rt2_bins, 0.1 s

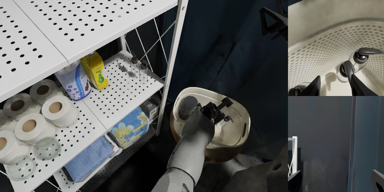R 457 -236 340, 92 2 38, 0 -100 4, 89. L 363 -159 -173, -14 -74 -66, -98 20 -3, 39. Camera 340 400 610, 40 -35 -85, -66 -76 1

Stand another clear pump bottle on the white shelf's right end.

0 128 128 128 128 128 128 2 125 124 126 127 128 128 140
